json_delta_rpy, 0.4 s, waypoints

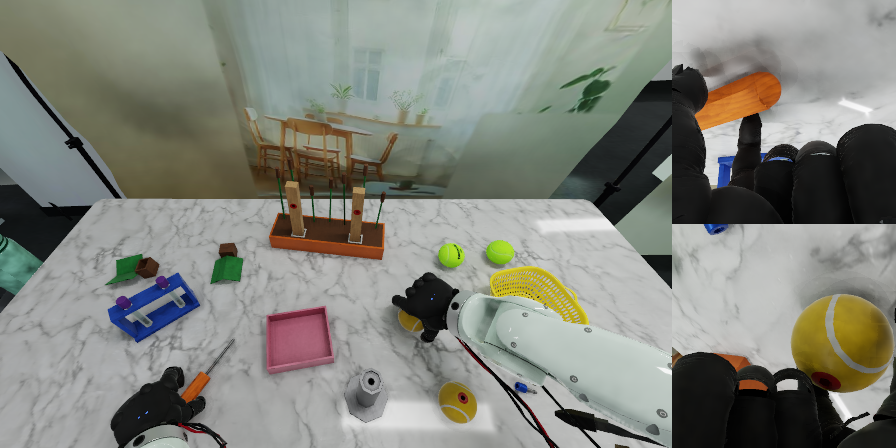R 438 -194 26, -2 2 -100, -86 -51 0, 72, tips -23 -98 204, -15 -189 196, -10 -130 105, 7 -131 92, 23 -123 99. L 283 265 10, 31 -16 -93, 47 88 0, 42, tips -32 117 208, -37 176 192, -21 130 100, -12 126 85, 11 123 92. Camera 170 -11 611, 68 0 -74, 0 -100 0

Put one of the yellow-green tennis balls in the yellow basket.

{"right": {"position": {"x": -0.2, "y": -1.9, "z": 12.9}, "rotation": {"roll": -0.2, "pitch": 0.1, "yaw": 0.0}, "grip": 0.82, "thumb": {"thumb_x": -1.4, "thumb_y": 0.9, "thumb_z": -0.1}, "index": {"index_x": -1.0, "index_y": -1.4, "index_z": 0.0}}, "left": {"position": {"x": -2.3, "y": 0.9, "z": 10.2}, "rotation": {"roll": -0.2, "pitch": 0.2, "yaw": 0.2}, "grip": 0.51, "thumb": {"thumb_x": -1.3, "thumb_y": -1.1, "thumb_z": 0.1}, "index": {"index_x": -0.9, "index_y": 1.2, "index_z": 0.2}}}
